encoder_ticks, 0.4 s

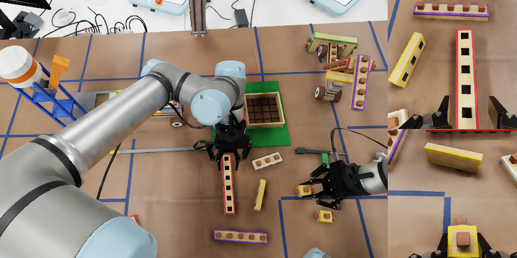R joints 48 -86 142 -116 -62 219, 333 -325 20, -1 63 -78, 100 2 0, 32. L joints -119 -130 -78 -94 75 155, 403 -86 60, -57 0 -82, 0 100 0, 47. Camera 192 -19 828, 41 5 -91, 0 -100 -5
2596,1069,3669,724,1341,4537,32,692,572,1166,982,2897,3807,47

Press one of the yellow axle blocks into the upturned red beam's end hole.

2595,1042,3661,760,1341,4536,0,702,604,1110,1013,2896,3798,52
